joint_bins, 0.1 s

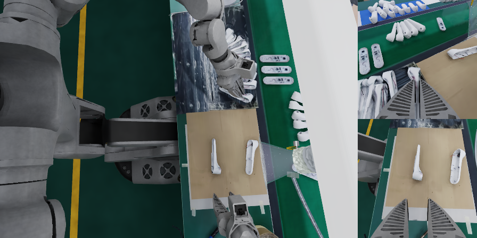R joints 61 -72 -156 -108 34 -11 53, 281 -282 82, -1 34 -94, 100 3 0, 49. L joints 30 58 47 -120 -103 58 42, 401 106 79, 49 -29 -82, -49 -87 2, 9. Base. Camera 129 -138 845, 1 20 -98, 100 -7 0

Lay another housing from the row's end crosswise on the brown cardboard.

128 128 128 128 128 128 128 106 128 132 128 122 136 131 114 14 128 128 128
